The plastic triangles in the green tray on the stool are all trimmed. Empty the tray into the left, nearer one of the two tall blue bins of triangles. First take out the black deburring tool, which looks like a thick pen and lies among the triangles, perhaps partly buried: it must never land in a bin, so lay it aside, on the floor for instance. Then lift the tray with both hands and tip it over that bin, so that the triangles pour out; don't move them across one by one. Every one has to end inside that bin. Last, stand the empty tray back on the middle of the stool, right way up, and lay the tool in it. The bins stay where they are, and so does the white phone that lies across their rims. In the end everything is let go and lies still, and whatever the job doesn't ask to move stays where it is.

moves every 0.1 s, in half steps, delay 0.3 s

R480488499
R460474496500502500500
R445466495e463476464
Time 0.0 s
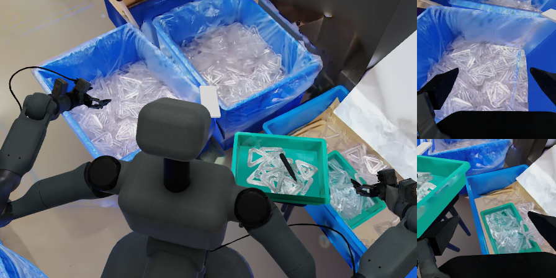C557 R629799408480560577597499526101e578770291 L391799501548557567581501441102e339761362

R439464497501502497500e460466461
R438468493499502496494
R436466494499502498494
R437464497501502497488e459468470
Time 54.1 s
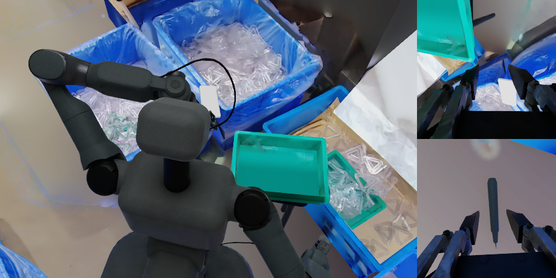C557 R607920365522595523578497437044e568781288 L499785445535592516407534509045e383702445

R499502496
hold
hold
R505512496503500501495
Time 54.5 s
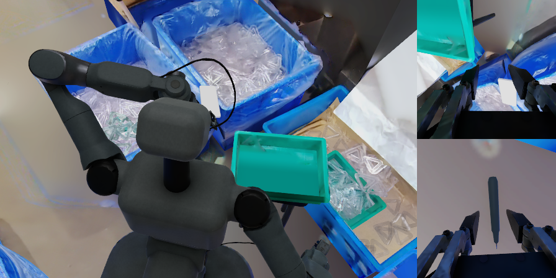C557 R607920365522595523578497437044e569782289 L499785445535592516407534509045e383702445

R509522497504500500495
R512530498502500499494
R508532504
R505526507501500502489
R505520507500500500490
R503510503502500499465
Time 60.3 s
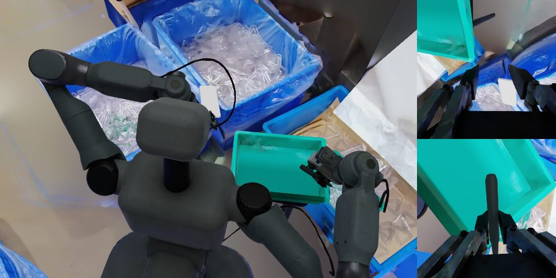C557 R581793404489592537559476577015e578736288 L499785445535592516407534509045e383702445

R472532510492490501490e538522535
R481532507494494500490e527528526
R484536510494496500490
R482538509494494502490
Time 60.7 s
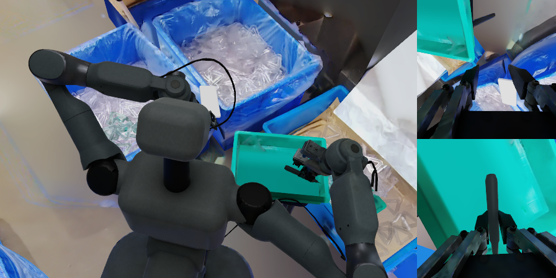C557 R573802408484595527549483586015e589738298 L499785445535592516407534509045e383702445

R491526503
R494522502496498500490e510518511
R496522501e511522513
R493518505
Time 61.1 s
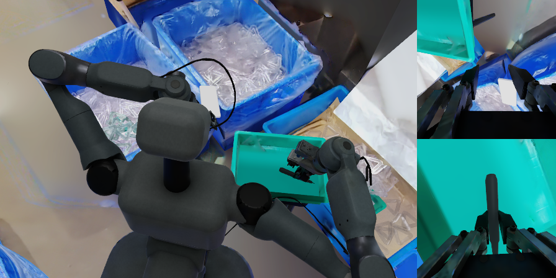C557 R570808410483596524547486587015e593741302 L499785445535592516407534509045e383702445

R497514503
R498512501498498501490
R498512501
R498514501
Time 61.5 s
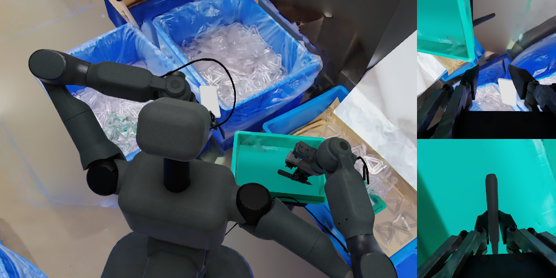C557 R570811410483596523546487588015e595742304 L499785445535592516407534509045e383702445

R498514501
R498510501497498499490e507514508
R497506499e507514508
hold
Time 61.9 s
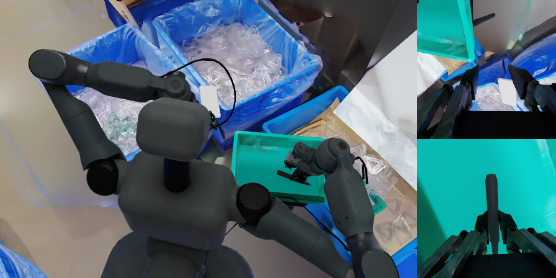C557 R570813411483596522546488588015e596743305 L499785445535592516407534509045e383702445

hold
hold
R500500500500500500525
R500500500500500500525
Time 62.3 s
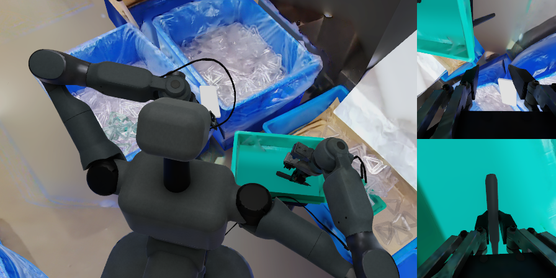C557 R569815411483596521545489589015e596744306 L499785445535592516407534509045e383702445

R500500500500500500521
R500500500500500500505
hold
hold
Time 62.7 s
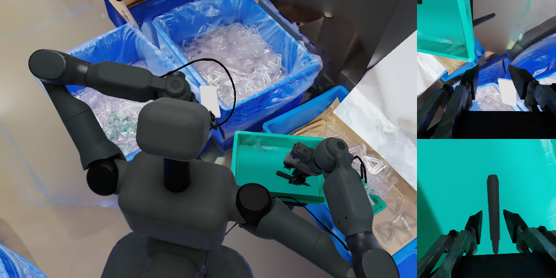C557 R569815411483596521545489589038e596744306 L499785445535592516407534509045e383702445

hold
R503480497503502501500
R504460494504502500500
R514438493511504500500
R521426488513506500500
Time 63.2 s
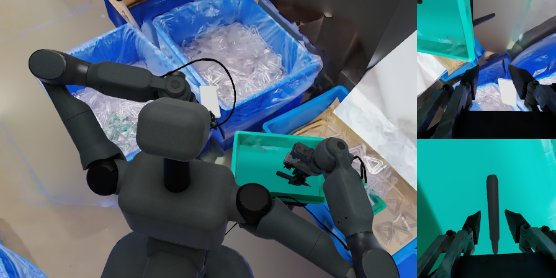C557 R569813410483596521545489588039e595744304 L499785445535592516407534509045e383702445

R540428481515516499500
R552436479516522498500e435486434
R548452480515520499500e438474442
R542466480509516497500
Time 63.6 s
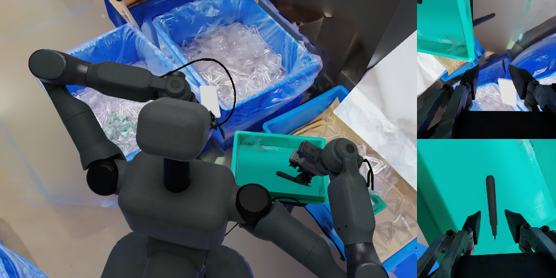C557 R573800407484594529551483585039e589745297 L499785445535592516407534509045e383702445

R522482490506508498500
R508492497e488492491
Re497490497
hold
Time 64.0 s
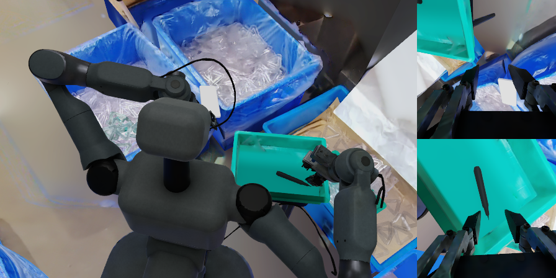C557 R581793403489592537560476577039e580744289 L499785445535592516407534509045e383702445

hold
hold
hold
hold
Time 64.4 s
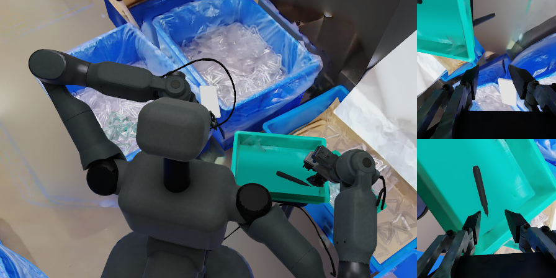C557 R581793403489592538559476577039e579743288 L499785445535592516407534509045e383702445

hold
hold
hold
hold
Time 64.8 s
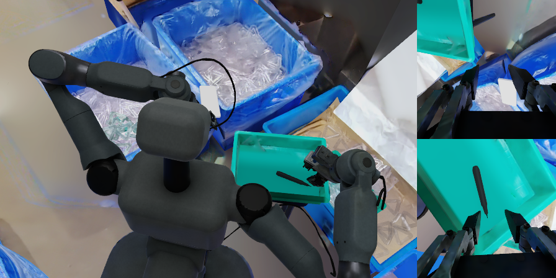C557 R581793403489592538559476577039e579743288 L499785445535592516407534509045e383702445

hold
hold
hold
hold
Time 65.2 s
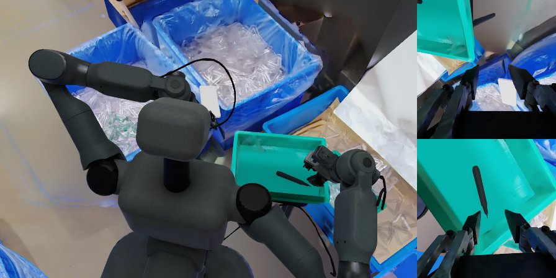C557 R581793403489592538559476577039e579743288 L499785445535592516407534509045e383702445

done
